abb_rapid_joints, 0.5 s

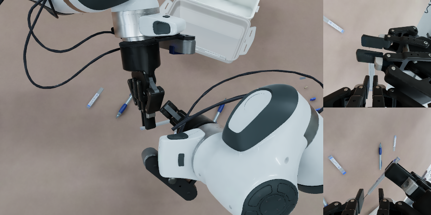R joints 40 4 25 -139 -91 153 4, 287 -36 161, 64 29 -71, 39 68 63, 29. L joints -14 37 -41 -97 -16 102 15, 261 17 180, -71 -11 -70, -60 -42 68, 10. Camera 0 -3 799, 43 -1 -90, 0 -100 1
T_ROB_R: MoveAbsJ [39.7,4.2,25.2,-139.1,-90.7,152.6,3.9], vmax, fine, tool0;
T_ROB_R: g_MoveTo 29.1;
T_ROB_L: MoveAbsJ [-13.7,37.3,-41.3,-97.2,-16.2,102.3,15.4], vmax, fine, tool0;
T_ROB_L: g_MoveTo 9.8;

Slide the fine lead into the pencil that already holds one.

T_ROB_R: MoveAbsJ [39.5,3.1,24.5,-140.5,-91.8,153.1,6.2], vmax, fine, tool0;
T_ROB_R: g_MoveTo 28.8;
T_ROB_L: MoveAbsJ [-6.2,30.5,-45.6,-111.1,-22.8,114.7,29.0], vmax, fine, tool0;
T_ROB_L: g_MoveTo 8.2;
